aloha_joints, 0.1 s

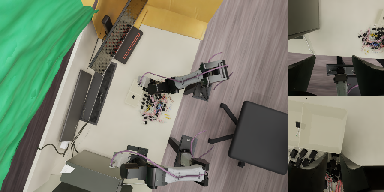R joints 28 91 37 5 18 20, 325 -100 27, 69 3 -72, 3 -100 -1, 28. L joints 11 87 110 -86 4 9, 282 279 310, 46 1 -89, 2 -100 0, 87. Camera 308 46 1461, 1 -6 -100, -96 -27 0
[0.197, 1.515, 1.923, -1.509, 0.077, 0.156, 1.00, 0.494, 1.582, 0.643, 0.084, 0.312, 0.353, 0.32]

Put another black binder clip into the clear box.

[0.197, 1.515, 1.923, -1.509, 0.077, 0.156, 1.00, 0.496, 1.619, 0.651, 0.082, 0.328, 0.355, 0.31]
